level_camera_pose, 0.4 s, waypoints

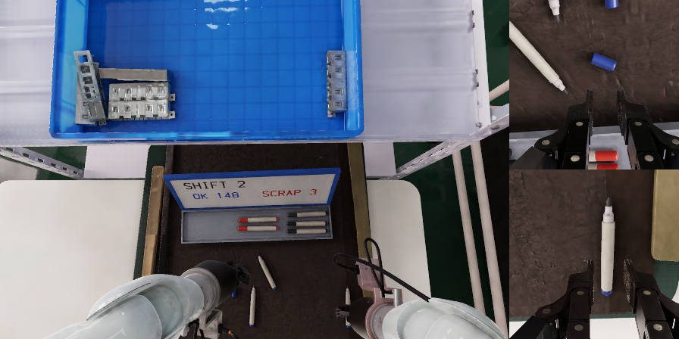R 189 795 -151, -1 100 -9, 100 1 -5, 23. L -81 776 -55, 16 98 8, -97 15 17, 18. Camera 871, -4 97 22, 100 5 0
R547699212499600491600501495023 L480694236516598508403515517018

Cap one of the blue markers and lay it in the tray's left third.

R547699212499600491600501495024 L480696235512599508405514472018
